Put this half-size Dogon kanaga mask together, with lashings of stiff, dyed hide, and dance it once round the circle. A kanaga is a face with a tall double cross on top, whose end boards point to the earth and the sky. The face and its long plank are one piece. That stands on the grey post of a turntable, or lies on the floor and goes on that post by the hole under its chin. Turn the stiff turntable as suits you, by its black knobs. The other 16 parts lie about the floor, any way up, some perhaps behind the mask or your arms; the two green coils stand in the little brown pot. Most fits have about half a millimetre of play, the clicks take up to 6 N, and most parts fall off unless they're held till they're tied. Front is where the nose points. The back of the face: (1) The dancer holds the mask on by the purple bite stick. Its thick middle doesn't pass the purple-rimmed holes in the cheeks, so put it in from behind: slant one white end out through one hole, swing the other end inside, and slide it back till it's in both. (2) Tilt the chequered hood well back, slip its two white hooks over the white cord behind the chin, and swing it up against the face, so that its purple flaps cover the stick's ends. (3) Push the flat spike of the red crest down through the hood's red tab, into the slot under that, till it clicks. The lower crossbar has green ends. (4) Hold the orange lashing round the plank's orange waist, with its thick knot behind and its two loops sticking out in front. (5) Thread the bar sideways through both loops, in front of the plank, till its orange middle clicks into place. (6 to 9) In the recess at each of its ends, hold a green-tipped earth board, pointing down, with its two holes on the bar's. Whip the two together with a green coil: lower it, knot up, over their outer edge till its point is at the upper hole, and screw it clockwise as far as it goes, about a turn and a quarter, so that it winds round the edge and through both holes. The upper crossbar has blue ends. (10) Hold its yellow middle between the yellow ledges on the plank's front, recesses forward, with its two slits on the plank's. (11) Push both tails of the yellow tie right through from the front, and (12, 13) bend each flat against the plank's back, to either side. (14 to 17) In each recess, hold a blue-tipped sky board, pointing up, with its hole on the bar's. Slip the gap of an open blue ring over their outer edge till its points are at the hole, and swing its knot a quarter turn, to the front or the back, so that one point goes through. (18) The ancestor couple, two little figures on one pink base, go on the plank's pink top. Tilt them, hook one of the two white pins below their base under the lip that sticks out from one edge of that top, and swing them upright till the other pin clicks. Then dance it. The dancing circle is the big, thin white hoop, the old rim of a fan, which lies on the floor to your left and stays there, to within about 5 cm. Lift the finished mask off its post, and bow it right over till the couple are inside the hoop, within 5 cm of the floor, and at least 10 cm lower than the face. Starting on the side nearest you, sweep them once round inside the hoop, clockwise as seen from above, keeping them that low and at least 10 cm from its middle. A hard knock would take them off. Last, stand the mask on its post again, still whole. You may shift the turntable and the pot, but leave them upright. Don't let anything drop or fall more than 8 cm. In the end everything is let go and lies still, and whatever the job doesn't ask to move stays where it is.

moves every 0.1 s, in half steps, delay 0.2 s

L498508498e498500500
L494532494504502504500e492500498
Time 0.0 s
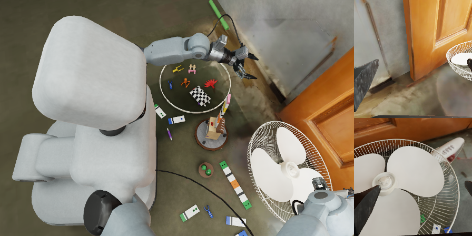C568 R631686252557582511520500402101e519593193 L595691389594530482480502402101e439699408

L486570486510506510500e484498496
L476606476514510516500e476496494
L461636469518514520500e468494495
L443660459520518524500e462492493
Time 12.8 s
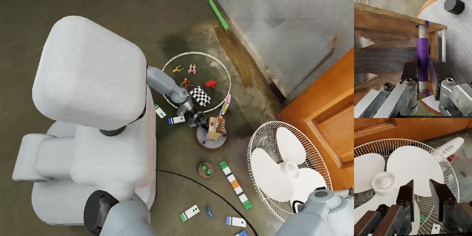C568 R631686252556582511520500402020e518587198 L550801352563560450436576512013e438697409

hold
L502500504502498502490
L502500504504496502490
hold
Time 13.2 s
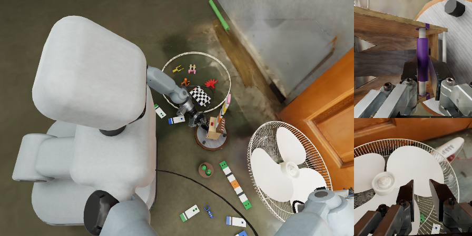C568 R631686252556582511520500402020e518587198 L550801351562560450436576512013e437697409

L502502504504500498490
L500502506
L500502506502502500490
L500500506500504500490
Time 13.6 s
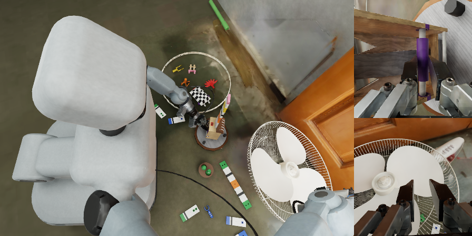C568 R631686252556582511520500402020e518587198 L550801351563561452436576513013e437697409

L500500506498502502490
L502502508
L502502506500496500490
L502502506
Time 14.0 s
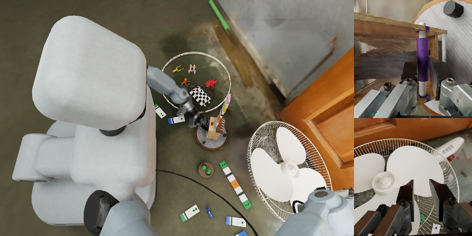C568 R631686252556582511520500402020e518587198 L550801351562561451436576513013e438697409

L502500504
L502500506
L500500506
L500500506
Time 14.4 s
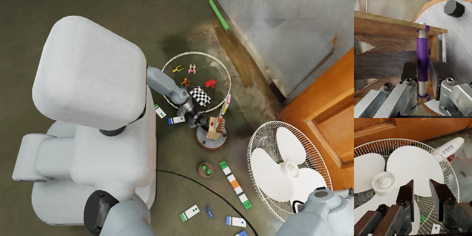C568 R631686252556582511520500402020e518587198 L550801351562561451436576512013e437697409

L502502506
L502502506
L500502506
L500502506
L502500506
L502500506
L502502506
L502502506
L500502506
L500502506
L502500506
L502500506
L502502506
L502502506
L500502506
L500502506
L502502506
L502502506
L500500506
L500502506
L502502510
L502502512
L502502512
L504504514
L504504514
L504502512
L502502512
L502502510
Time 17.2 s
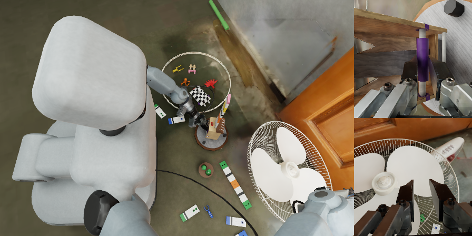C568 R631686252556582511520500402020e518587198 L550801351562561451436576512013e438697409

L502502510
L502502510
L502502510
L502502510
L502502510
L502502508
L502502506
L502502506
L502500504
L502500504502500500519
L502502504502500500519
L500500502500500500515
L498498494498502500505
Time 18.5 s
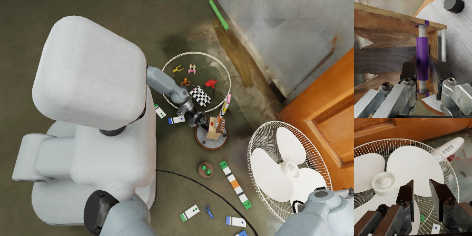C568 R631686252556582511520500402020e518587198 L551801353563561452436575512021e438697409

L498498492
L498498492
L498498492
L492492496
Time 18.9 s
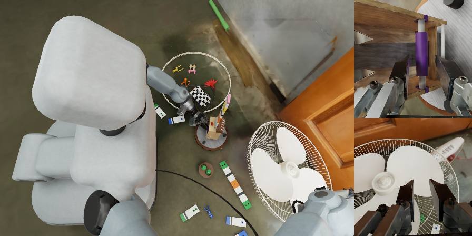C568 R631686252556582511520500402020e518587198 L551801354562561452436575513031e438696410

L484486502
L472474511
L464466513
L454458519
L448452521
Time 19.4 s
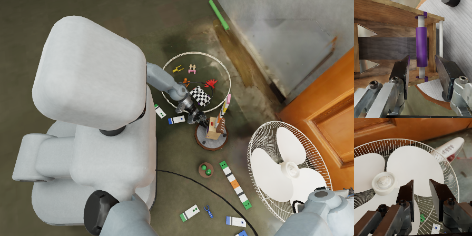C568 R631686252556582511520500402020e518587198 L548798357563561452436575513031e436692413

L464472509
L486490492
L496496486
L496496488
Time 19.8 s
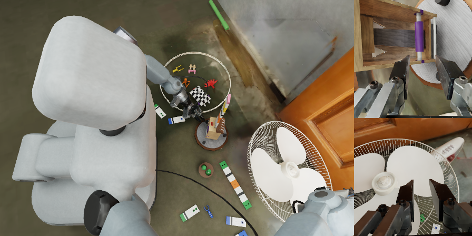C568 R631686252556582511520500402020e518587198 L541792362563562452436575513031e432683418

L496496488
L496498488
L494498490
L494498490
L496498490
L496498490
L496498490
L496498490
L496498490
L496498490
L496498490
L498498492
L498500496
hold
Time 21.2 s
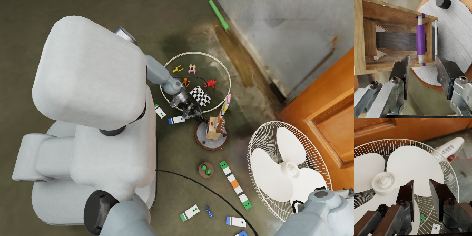C568 R631686252556582511520500402020e518587198 L541791361563561452436576513031e432683418

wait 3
L500502500500498500500e498502498
L500504510496492504500e496502496
L502508522492484508500e494504494
L505512536488478510500e492506492
L505516546484474512500e488508490
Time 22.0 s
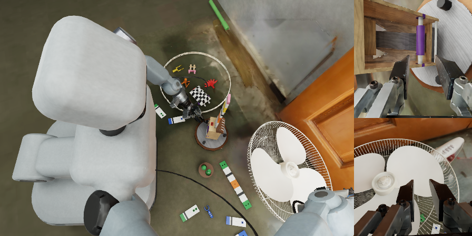C568 R631686252556582511520500402020e518587198 L541791362563561452434575508031e431683418

L503518556482468516500e486508488
L503518564478464516500e484510486
L501518568474460516500e482510484
L497518574472456517500e480510482
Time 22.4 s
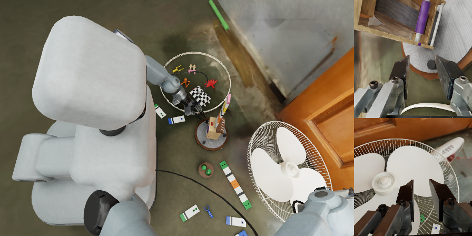C568 R631686252556582511520500402020e518587198 L542794370567561458428567483031e428685416

L495514576470456515500e478510482
L493512580466454513500e478510480
L492508584466454511500e478510480
L488506584468454507500e478508480
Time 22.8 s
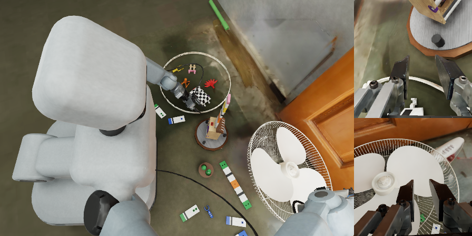C568 R631686252556582511520500402020e518587198 L542796384572560466432550446031e424687412

L488502586468454505500e478508480
L484500586468456503500e478508480
L484494586470458499500e480506482
L479494582474462498500e482504482
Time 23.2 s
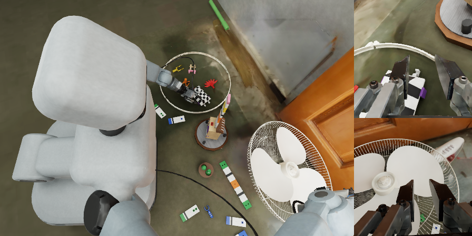C568 R631686252556582511520500402020e518587198 L541796401580556476455529416031e420689408

L477494576478466496500e482504484
L481492568482472494500e486502486
L481494556486478496500e488502490
L485494544490482498500e490500492
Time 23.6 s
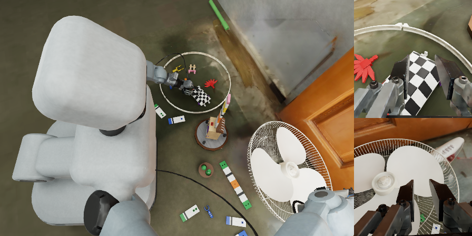C568 R631686252556582511520500402020e518587198 L537794417586550488480512403031e416690404

L490496526494490498500e494500496
L496500510e498500498
L498502504
hold
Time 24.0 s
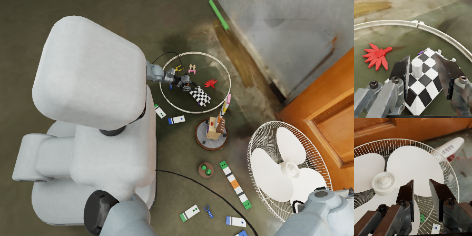C568 R631686252556582511520500402020e518587198 L535793424588548494490506401031e414690403

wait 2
L506502502
L512504504
L516504504
L514506502
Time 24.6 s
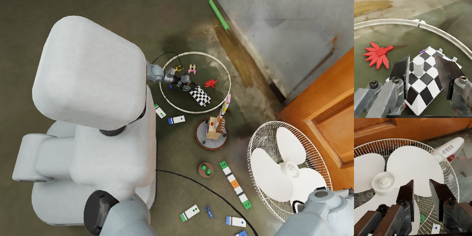C568 R631686252556582511520500402020e518587198 L535794425588547494491506401031e415690403

L514508502
L514508502
L514508502498500502500
L514508500
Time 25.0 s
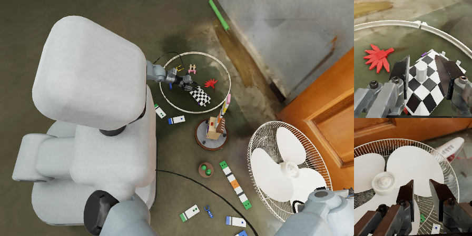C568 R631686252556582511520500402020e518587198 L538795425588547494491506401031e417692403

L510504500
L504508502
L502514500
L504516500
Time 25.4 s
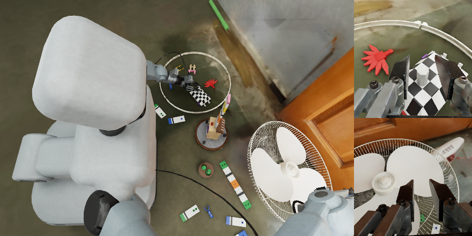C568 R631686252556582511520500402020e518587198 L540796425588548494491505401031e419694403

L504514500
L502514500
L502514500
L500516498
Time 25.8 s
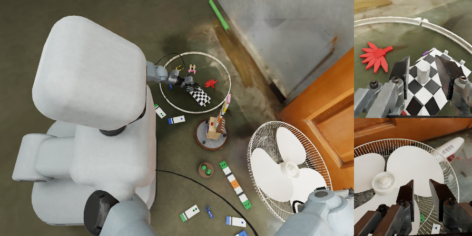C568 R631686252556582511520500402020e518587198 L540799426588548494491505401031e421695402

L500512500
L500512500
L502514500
L502516498
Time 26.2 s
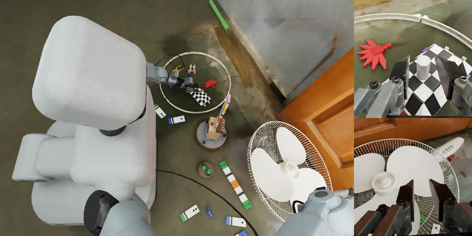C568 R631686252556582511520500402020e518587198 L540801426588548494491505401031e422697401

L502510498
L502506500
L502504500
L500504498
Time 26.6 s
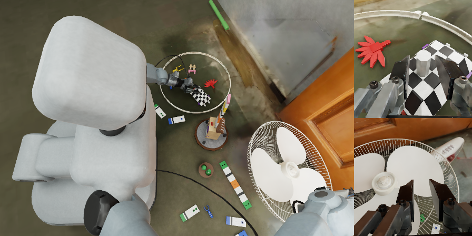C568 R631686252556582511520500402020e518587198 L540804426587548494491505401031e424699400

hold
hold
hold
hold
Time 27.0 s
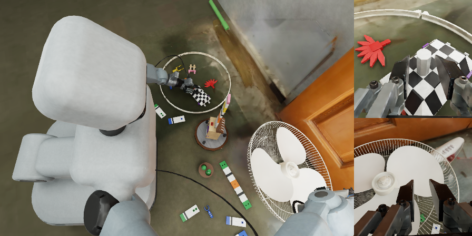C568 R631686252556582511520500402020e518587198 L540804426587548494491505401031e424699400

L502500500500502500468
L502500500500502500468
L502500502500500500480
L500500502500500500485
L500500502500500500485
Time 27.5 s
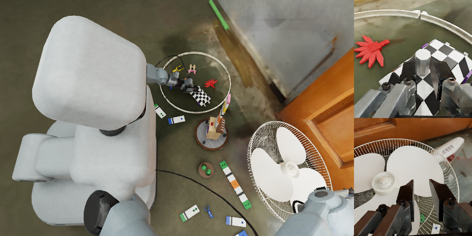C568 R631686252556582511520500402020e518587198 L540804425587548493490504401015e424699400

L500500502500500500485
L498484502
L496470502
L480442502
L462424501
L472450499
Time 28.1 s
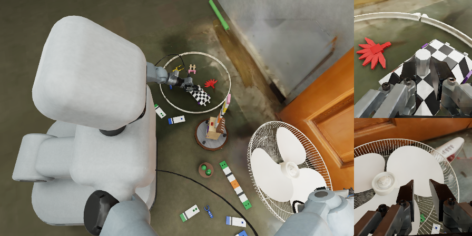C568 R631686252556582511520500402020e518587198 L539800426587548493490504401015e422696402

L492482494
L502496496
hold
hold
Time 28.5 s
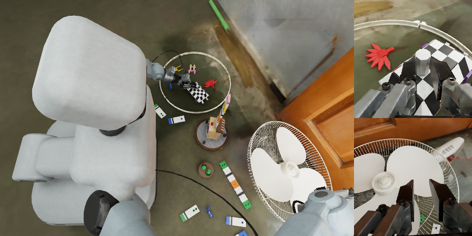C568 R631686252556582511520500402020e518587198 L535792426587548493490505401015e415689404

hold
L493468470514506494490
L487438438526512486490
L482430414528518481490
L483432418528518481490
L483436428526516484490
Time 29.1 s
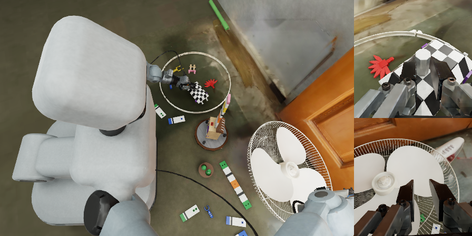C568 R631686252556582511520500402020e518587198 L533785419590543494485519403015e409685403

L483438432528516483490
L483442434528516481490e457490459
L481446438528516481490e461494457
L481452446528514481490
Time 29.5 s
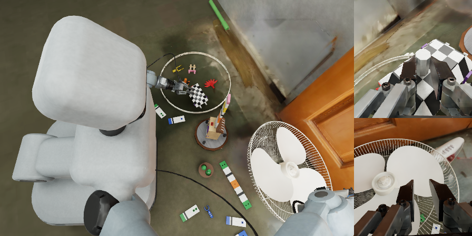C568 R631686252556582511520500402020e518587198 L529773404594533491477542412015e401680398

L483454448528516481490
L481460452528516483490
L481464456528514483490
L481468458528514481490e492488498
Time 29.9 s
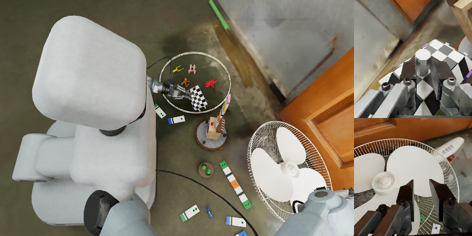C568 R631686252556582511520500402020e518587198 L525763392596523485474563427016e394679391

L481472458528516481490e500484514
L481482458530518485490
L479486462528514485490
L481488468528514483490e508490522
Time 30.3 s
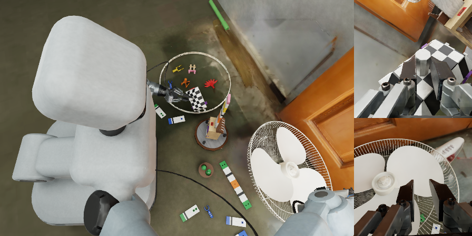C568 R631686252556582511520500402020e518587198 L522756383597514478476580446016e392677390

L481492472530514483490e517488538
L479498468530518485490
L479502468528516485490
L484506476530516483490
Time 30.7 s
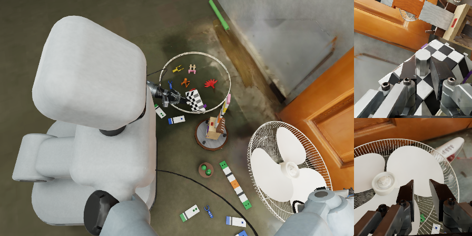C568 R631686252556582511520500402020e518587198 L518753376595507469483593467016e393676392

L488506476530516483490e518508518
L490512480530516483490e520510520
L490514478528516483490
L492518482528514483490
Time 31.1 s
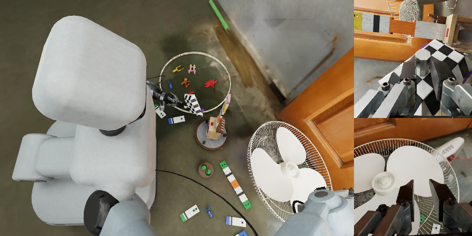C568 R631686252556582511520500402020e518587198 L514754370591504459492599490016e395677394

L492520482530516483490
L494524484530516483490
L496528488530516483490
L498532488530516483490
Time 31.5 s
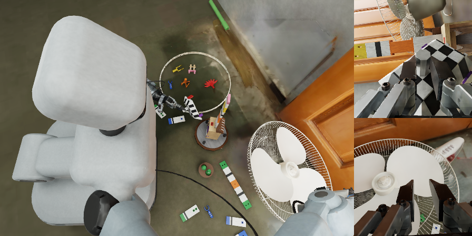C568 R631686252556582511520500402020e518587198 L512757365586502449505599512016e399680396

L498534490530516483490
L500538490530516483490
L502542490530514483490
L506544492530514483490
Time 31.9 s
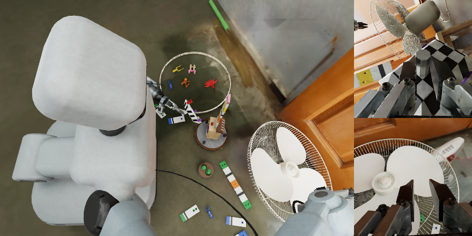C568 R631686252556582511520500402020e518587198 L511763362580504440520593532016e404685398

L506548492530516483490e540526513
L508552494530516483490e544528515
L508556494530516483490
L510554494528516483490
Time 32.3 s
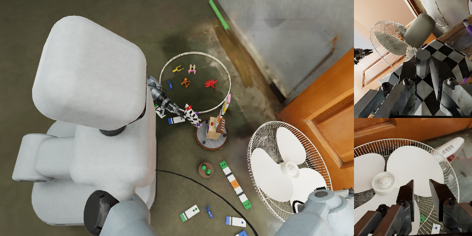C568 R631686252556582511520500402020e518587198 L512773360573508432536580549016e410690399

L514548496524512486490
L512540498518508490490
L508534498514506494490
L508528500512506494490e526510508
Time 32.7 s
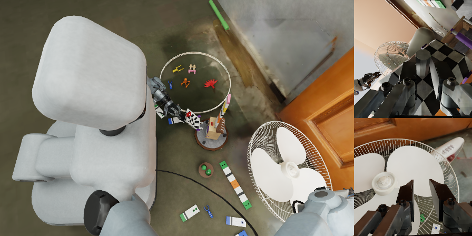C568 R631686252556582511520500402020e518587198 L513783358567513427550565558016e418696400

L508522500508506496490e524508508
L506520500508504498490
L504516500508504496490
L504514498506504496490
